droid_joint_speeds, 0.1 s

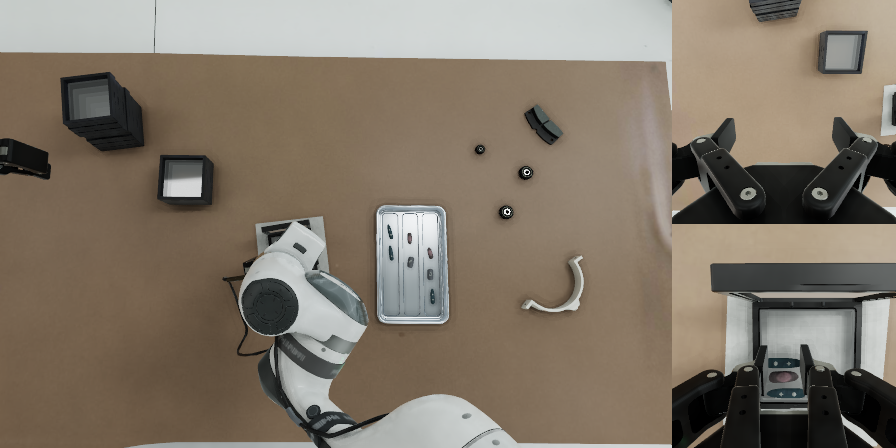R joints 50 29 -4 -105 -14 147 49, 495 89 26, 27 6 -96, 17 -99 -1, 28. L joints 1 0 -3 -97 -1 101 1, 581 421 315, 3 -1 -100, 0 -100 1, 88. Camera 427 7 886, 15 -3 -99, 0 -100 3

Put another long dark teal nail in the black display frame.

[0.04, 0.01, -0.02, 0.07, -0.04, -0.14, 0.03, 0.51, 0.00, 0.00, 0.00, 0.00, 0.00, 0.00, 0.00, 0.00]
